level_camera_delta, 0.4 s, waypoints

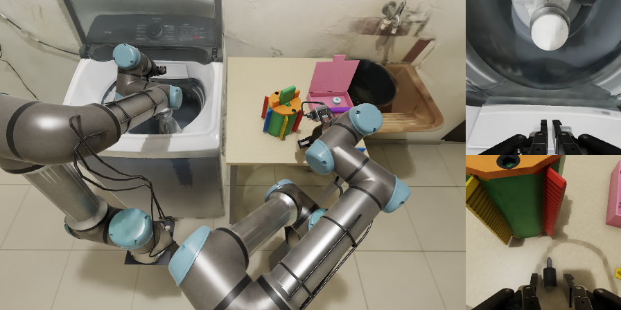R 276 701 478, -14 91 38, 94 0 35, 36. L -327 703 851, 0 75 66, -100 1 -2, 10. Camera 1611, 1 85 52, 100 -2 0

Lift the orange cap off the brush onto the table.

R580450550507455512499 L610460430486452476521
